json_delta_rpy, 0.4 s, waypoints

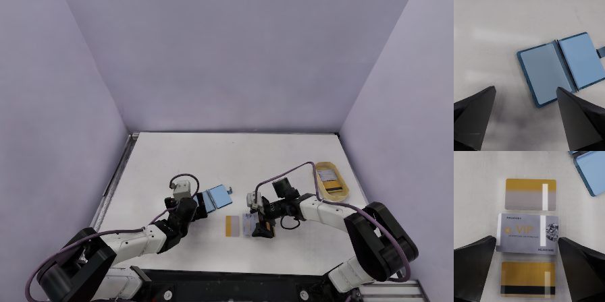R 233 -73 44, -1 81 -58, 100 1 -1, 85. L 296 169 53, 86 -1 -51, 8 -98 16, 88. Camera -121 20 857, 66 1 -75, 0 -100 -1

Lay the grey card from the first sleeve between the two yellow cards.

{"right": {"position": {"x": 0.0, "y": -1.3, "z": -4.5}, "rotation": {"roll": -0.4, "pitch": 0.2, "yaw": -0.4}, "grip": 0.88}, "left": {"position": {"x": -0.2, "y": 2.0, "z": -0.9}, "rotation": {"roll": 0.5, "pitch": 0.3, "yaw": 0.0}, "grip": 0.97}}
